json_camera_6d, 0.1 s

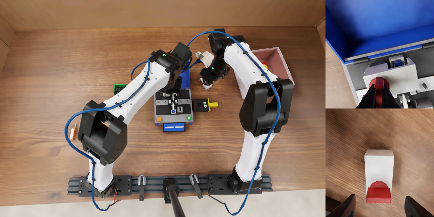R 209 -127 809, -1 30 95, 84 -52 17, 50. L 17 -79 734, 1 14 99, 98 19 -4, 7. Camera 787, 0 -31 -95
{"right": {"position": [0.209, -0.127, 0.809], "rotation": [-0.544, -0.802, 0.247, 0.839, -0.518, 0.168], "gripper": 0.050}, "left": {"position": [0.017, -0.079, 0.734], "rotation": [0.197, -0.971, 0.137, 0.980, 0.194, -0.036], "gripper": 0.007}}

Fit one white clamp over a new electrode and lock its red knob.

{"right": {"position": [0.209, -0.121, 0.820], "rotation": [-0.540, -0.798, 0.267, 0.841, -0.511, 0.176], "gripper": 0.050}, "left": {"position": [0.017, -0.082, 0.730], "rotation": [0.218, -0.967, 0.132, 0.975, 0.212, -0.059], "gripper": 0.000}}
